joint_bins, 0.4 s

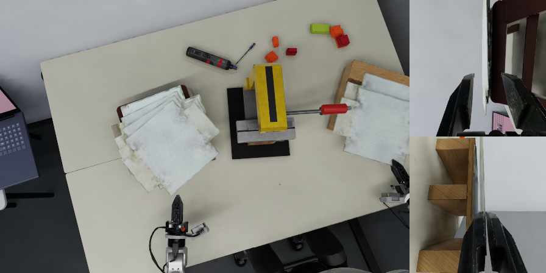R joints 17 -59 -7 13 -37 -30 -26, 282 -316 106, 98 21 -3, 3 0 100, 2. L joints -18 64 2 43 38 -51 18, 349 337 157, 96 -28 0, 0 -1 -100, 32. Camera 350 260 1261, 14 -4 -99, -26 -97 0

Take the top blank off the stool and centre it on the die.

110 129 137 145 126 125 129 0 128 128 128 128 128 128 128 99
